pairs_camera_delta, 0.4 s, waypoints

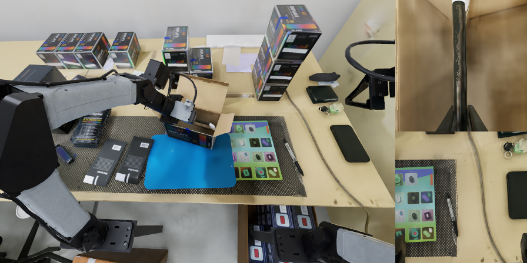R 369 -66 327, 5 6 100, 100 1 -5, 98. L -39 -52 596, 61 29 74, -32 94 -10, 10. Camera 563, -3 -51 -86

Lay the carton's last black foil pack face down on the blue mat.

R: position x=+0 y=+0 z=+0 rotation rx=-0.1 ry=-0.1 rz=+0.0 grip=+1 | L: position x=-7 y=-18 z=-55 rotation rx=-2.0 ry=-0.6 rz=+0.4 grip=-6
